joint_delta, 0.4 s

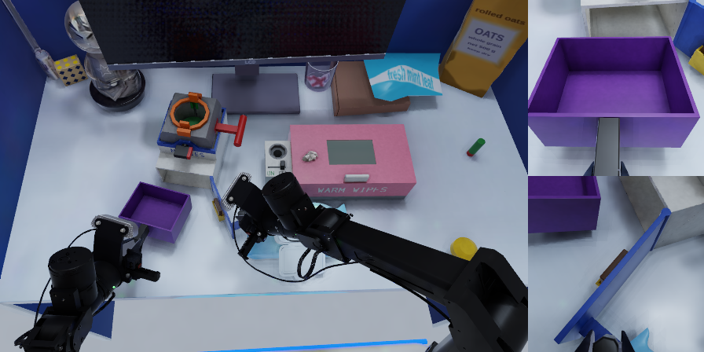R joints 44 98 59 -5 -9 -11, 322 29 80, 40 60 -70, 83 -56 0, 17. L joints -4 48 17 -4 12 6, 274 238 79, 76 -29 -58, -34 -94 3, 14. Camera 7 20 851, 46 -5 -89, -6 -100 2

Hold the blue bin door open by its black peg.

R500500500500500500485 L488559512543530521486
